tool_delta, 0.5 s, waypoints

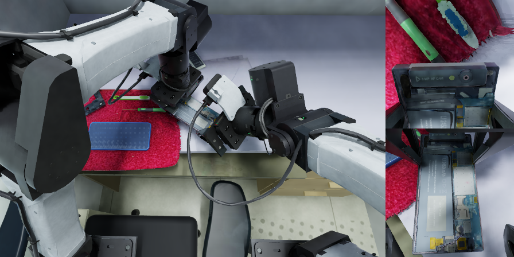R 43 471 233, -58 71 41, 59 1 81, 96. L -39 497 293, 0 100 -1, 59 1 81, 70. Camera 569, -1 91 41, 100 1 0

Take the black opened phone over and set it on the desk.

R497501534499499500501 L500500500500500500488
